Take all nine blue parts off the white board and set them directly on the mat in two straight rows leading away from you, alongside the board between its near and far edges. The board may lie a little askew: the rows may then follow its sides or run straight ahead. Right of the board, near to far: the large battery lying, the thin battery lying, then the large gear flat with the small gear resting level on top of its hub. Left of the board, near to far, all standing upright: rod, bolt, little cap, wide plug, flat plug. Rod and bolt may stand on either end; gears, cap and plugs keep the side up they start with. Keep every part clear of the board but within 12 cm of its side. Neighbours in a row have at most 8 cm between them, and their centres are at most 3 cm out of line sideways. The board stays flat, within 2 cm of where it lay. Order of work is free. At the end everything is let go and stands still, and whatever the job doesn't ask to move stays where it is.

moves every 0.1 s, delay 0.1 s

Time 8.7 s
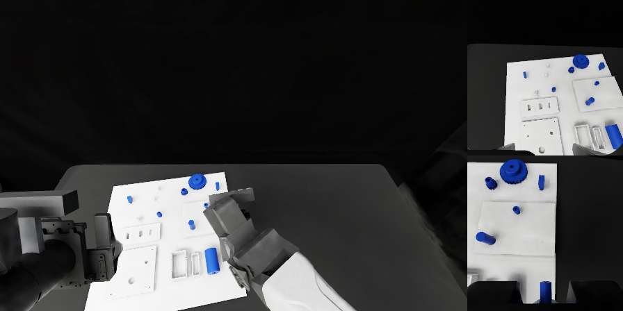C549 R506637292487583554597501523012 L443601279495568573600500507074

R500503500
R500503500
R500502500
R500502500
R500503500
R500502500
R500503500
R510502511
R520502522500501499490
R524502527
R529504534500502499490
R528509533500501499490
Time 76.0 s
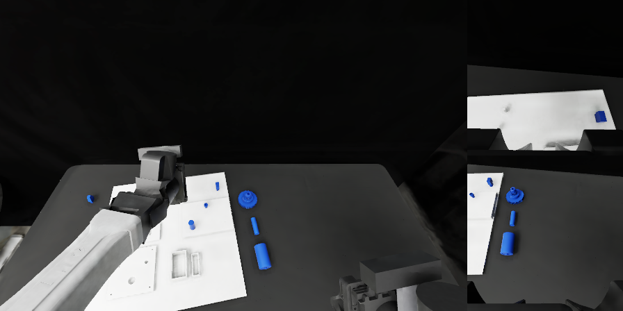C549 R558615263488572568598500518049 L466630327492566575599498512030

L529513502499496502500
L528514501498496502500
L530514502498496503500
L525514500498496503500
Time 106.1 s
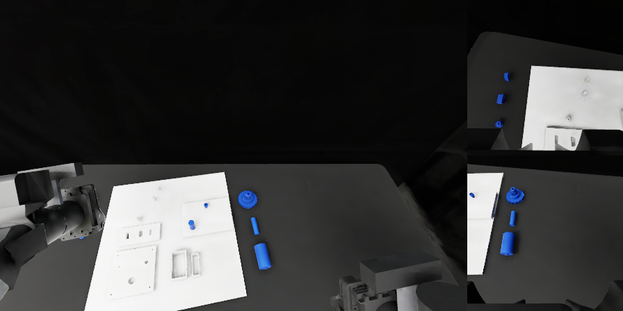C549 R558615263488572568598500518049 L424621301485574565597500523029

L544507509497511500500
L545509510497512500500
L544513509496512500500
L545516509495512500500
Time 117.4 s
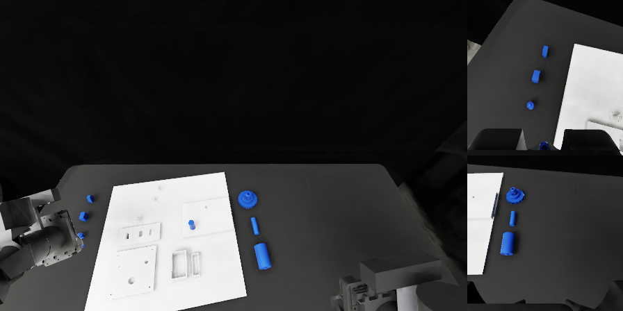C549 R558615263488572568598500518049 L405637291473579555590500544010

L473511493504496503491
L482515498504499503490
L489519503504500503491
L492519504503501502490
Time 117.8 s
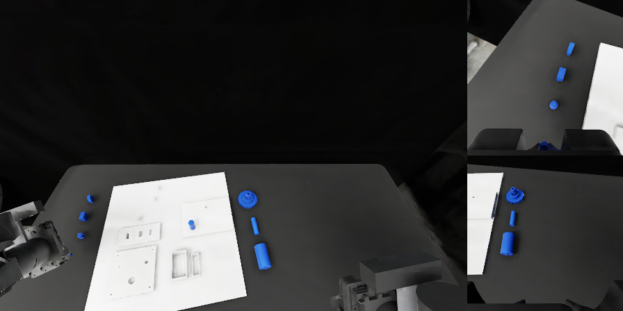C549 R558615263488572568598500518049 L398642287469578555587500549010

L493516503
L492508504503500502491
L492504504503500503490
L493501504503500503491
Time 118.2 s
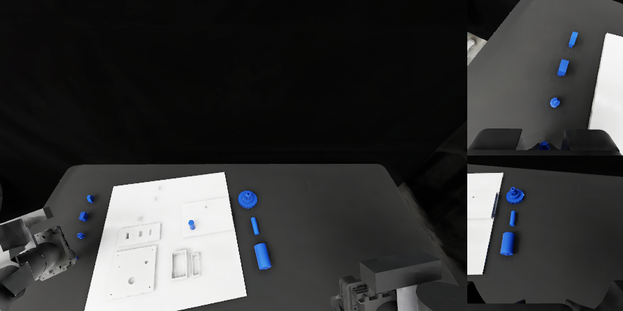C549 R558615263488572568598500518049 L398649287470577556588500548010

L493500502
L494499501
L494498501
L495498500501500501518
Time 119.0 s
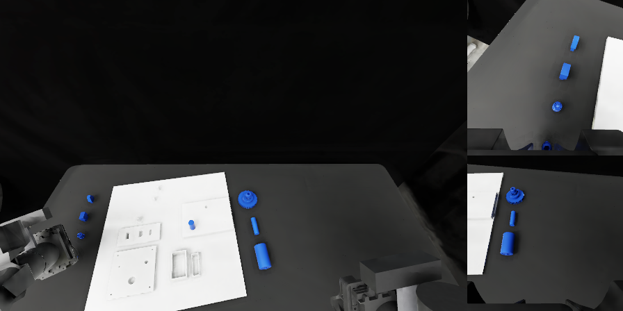C549 R558615263488572568598500518049 L397649288469576557588500548027

L502476496
L509463482
L516450470
L513455475
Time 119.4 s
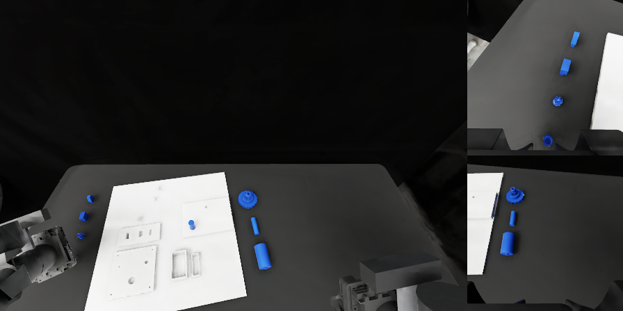C549 R558615263488572568598500518049 L398643284469576557588500548027

L510474481
L507498487497500498500
L506508488494500497500
L505506490496500497500
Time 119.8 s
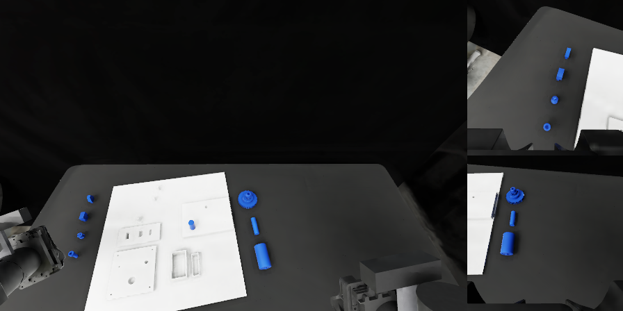C549 R558615263488572568598500518049 L400635282467573560588500548027

L504504492497500498500
L503502494
L503501496
L501499499
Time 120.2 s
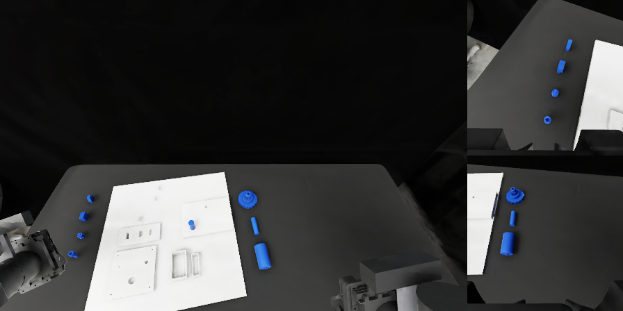C549 R558615263488572568598500518049 L401637280469576557588500548027

L500498500
L500497501
L500497501
L500497501
L500497501
L500497501
L500497501
L500498501
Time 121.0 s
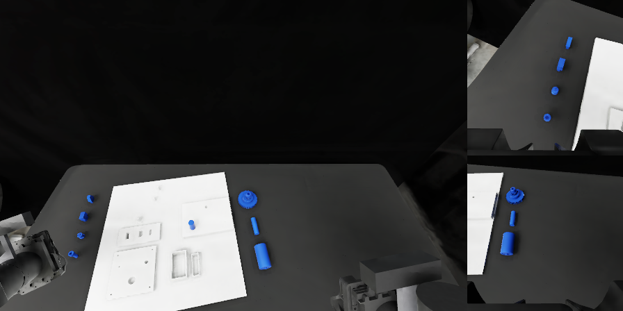C549 R558615263488572568598500518049 L401637279469576557588500548027

hold
hold
hold
L514498505500502500506
L529496509500505500506
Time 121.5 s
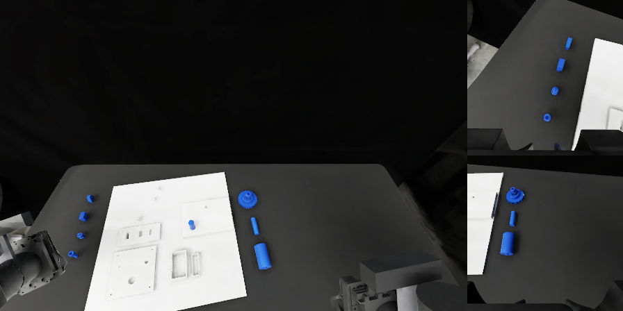C549 R558615263488572568598500518049 L401636279469576557588500548029

L535496510500506500500
L540496509500508500500
L538498506499508500500
L539499506498509501500
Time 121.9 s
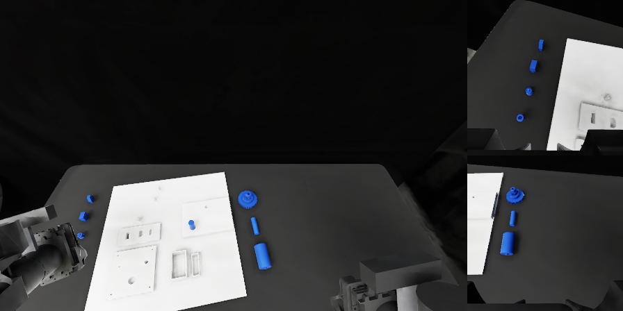C549 R558615263488572568598500518049 L413634284475575562592499538034

L541499507498511501500
L541498507498511501500
L540497507498511501500
L540495508498512501500
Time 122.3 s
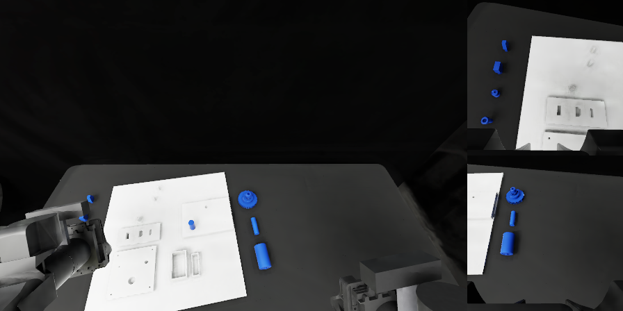C549 R558615263488572568598500518049 L427634287485575564597499524034

L540493510499513501500
L538491512500513501500
L539491514500514501500
L541494515499515501500
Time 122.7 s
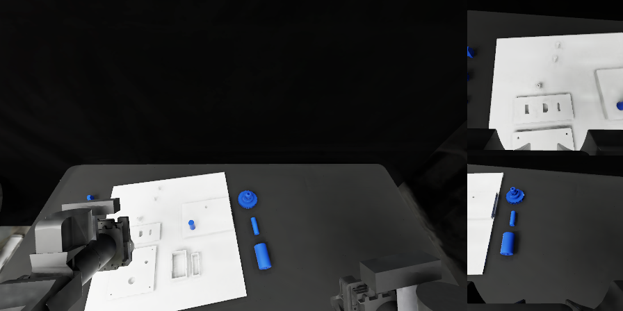C549 R558615263488572568598500518049 L441633289494575566600499510034

L542497515498515501500
L543501514497515501500
L543502512497514501500
L540503511497513501500
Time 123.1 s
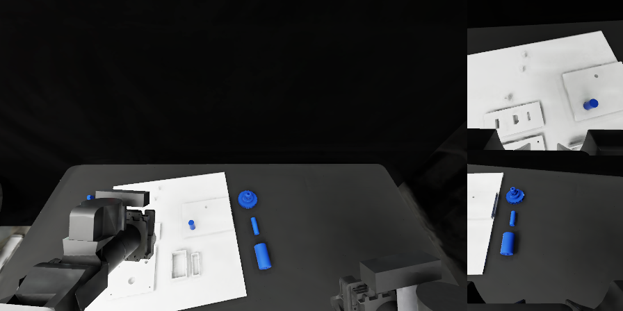C549 R558615263488572568598500518049 L454630293504575566600500494034

L530503509498510501500
L524504509498507501500
L520506508498505501500
L520506509498505501500
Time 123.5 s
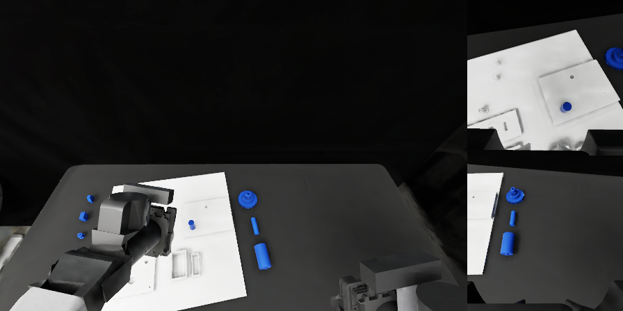C549 R558615263488572568598500518049 L464630295511575565599500484034

L518506508498504501500
L514504508499503500500
L512503508
L512503507499502500500
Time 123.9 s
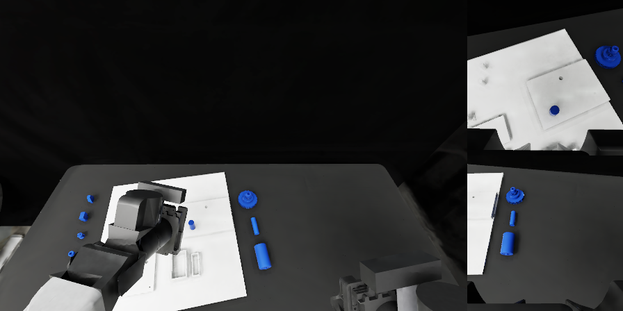C549 R558615263488572568598500518049 L469631296513576564598500479034

L513504508
L513504508499502501500
L511504508
L507503507
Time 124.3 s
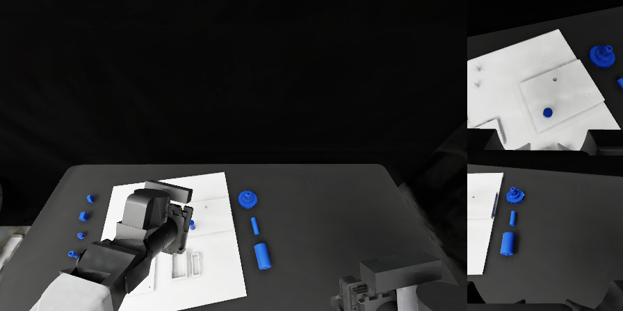C549 R558615263488572568598500518049 L472632297515576563597500477034

L504502506
L503503506
L503503506
L503503506
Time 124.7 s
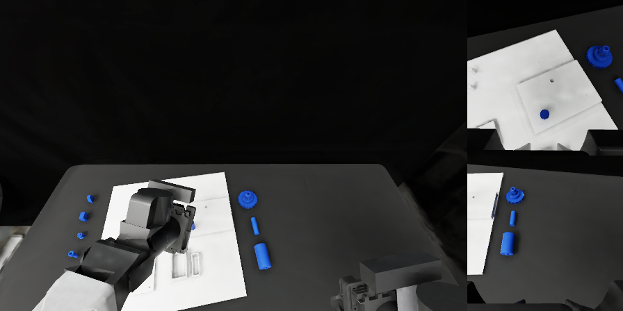C549 R558615263488572568598500518049 L473632298515576563597500476034

L502502504
L501502502
L499501500
hold
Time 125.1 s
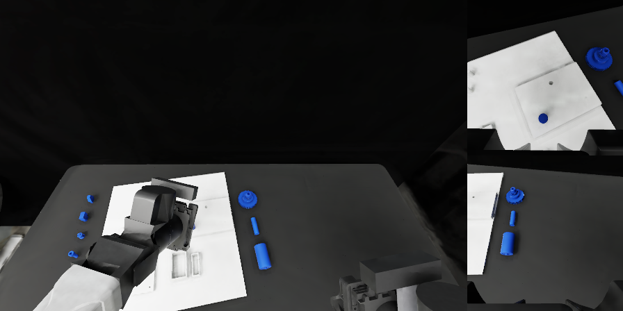C549 R558615263488572568598500518049 L473632299516576563597500476034

hold
hold
L502510510
L505519520
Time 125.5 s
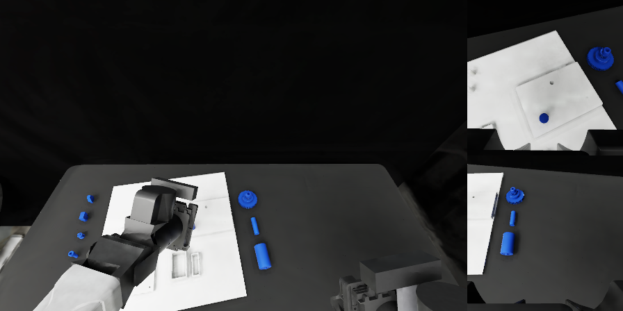C549 R558615263488572568598500518049 L473633299515576563597500476034

L507527525
L506527526
L505518521504500499500
L505509519506500498500
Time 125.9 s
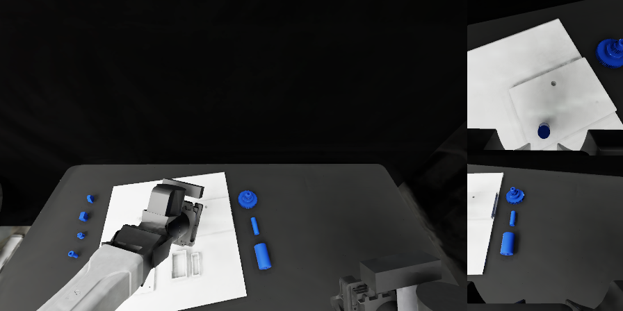C549 R558615263488572568598500518049 L474643303514580558597501476034

L504502516507500498500
L503501513506500498500
L502502509504500499500
L501502505503500499500
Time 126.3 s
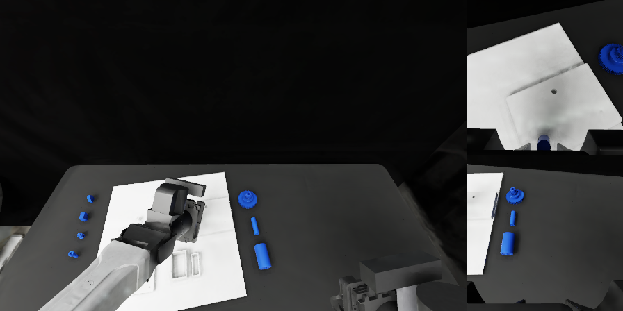C549 R558615263488572568598500518049 L475645307514578561597501477034

L501502504
L501501503
L501501503
L500502502
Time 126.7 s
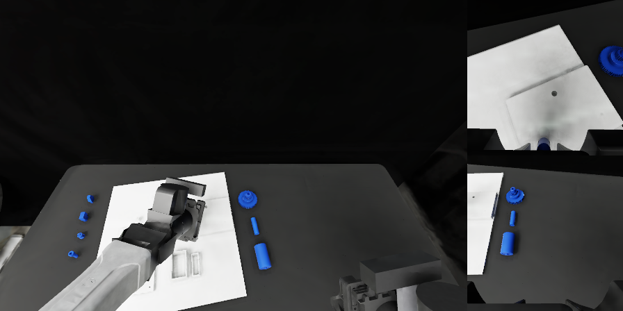C549 R558615263488572568598500518049 L475645307514577562597500477034

L500502501501500499466
L500503499500500500466
L499503498500500500480
L499503498499500500487
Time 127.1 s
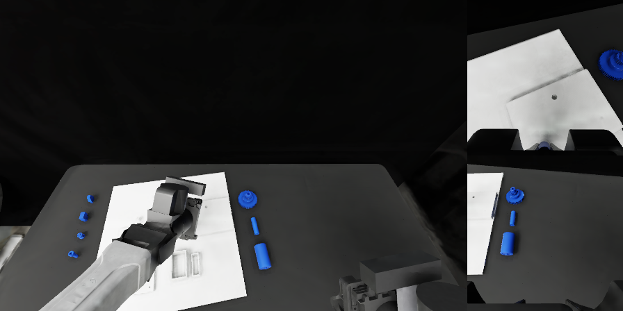C549 R558615263488572568598500518049 L476645308515576564597501477013

L499503497499500500487
L499503497499500500487
L499499497
L499494497
L499486497
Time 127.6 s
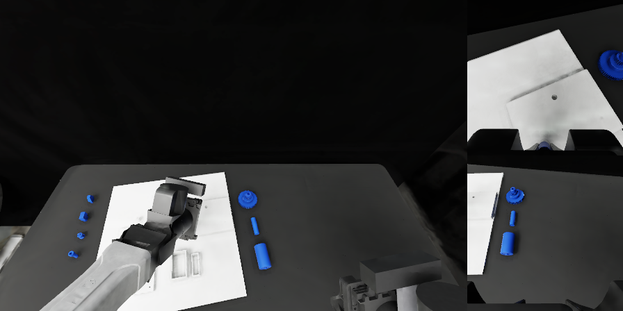C549 R558615263488572568598500518049 L476645308515576564597501477013

L499477497
L499461497
L500445498
L500450498
L500460497
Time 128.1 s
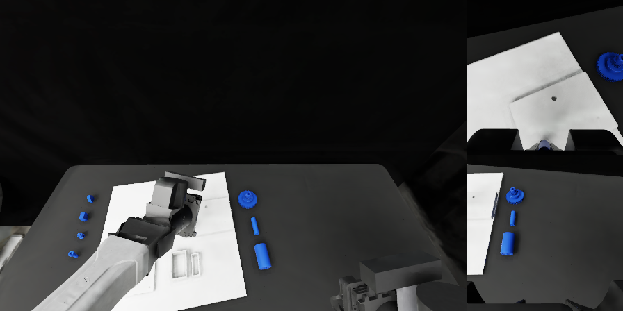C549 R558615263488572568598500518049 L476639309514577562597501477013

L499474495
L499483494
L500483497
L500482499
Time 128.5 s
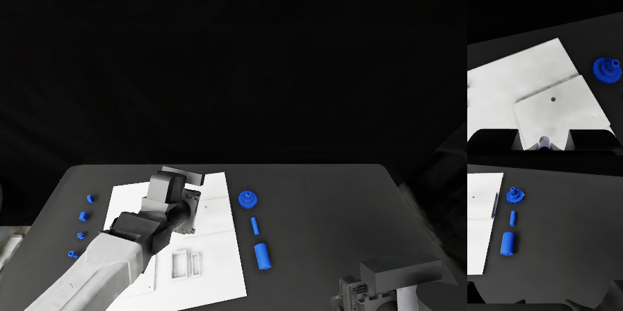C549 R558615263488572568598500518049 L475636307514578561597501477013

L501481501503501499490
L501482503503501499490
L501488503503501499490
L501496502
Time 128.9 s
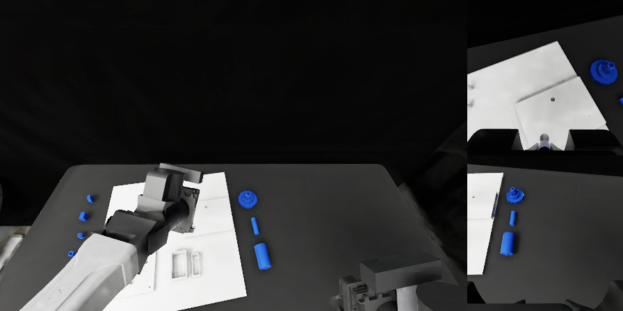C549 R558615263488572568598500518049 L475631308514577563597501477013

L500503499
L500505499
L499505499
L500505499
L500505499
L500505499
L500505499
L500504500
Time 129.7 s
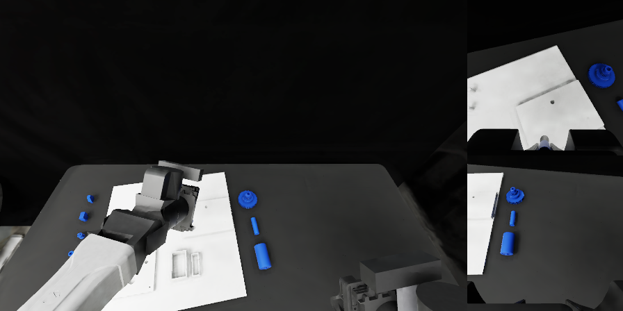C549 R558615263488572568598500518049 L475630308515576563597501477013

L500503500
L500502501
L501502501
hold
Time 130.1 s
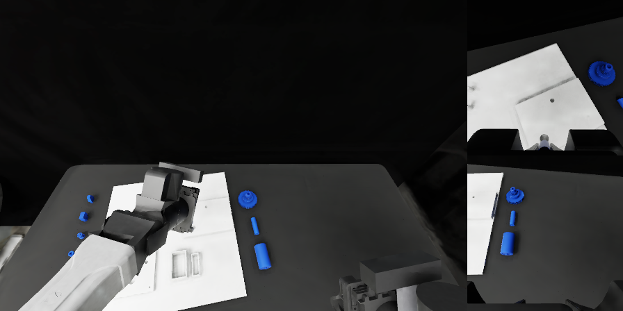C549 R558615263488572568598500518049 L475630307515576563597501476013

hold
hold
hold
hold
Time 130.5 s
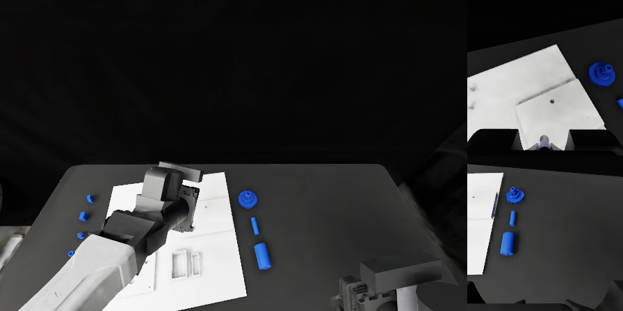C549 R558615263488572568598500518049 L475630308515576563597501476013

hold
L486501494499497500490
L472501488499494500490
L466500485499493500490
L459492484502491500490
L460484486504490500490
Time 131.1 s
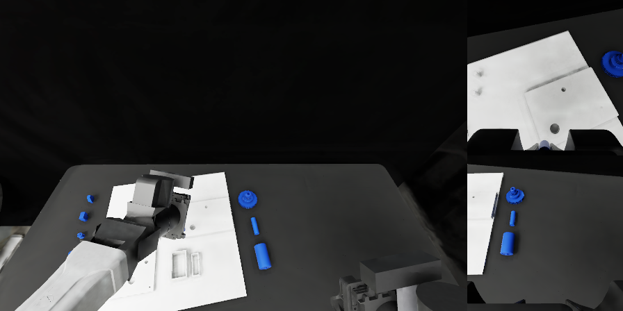C549 R558615263488572568598500518049 L466635303510579560599500483013

L459483485505490500490
L472485491504492500490
L471488490504491500490
L468490489503489500490
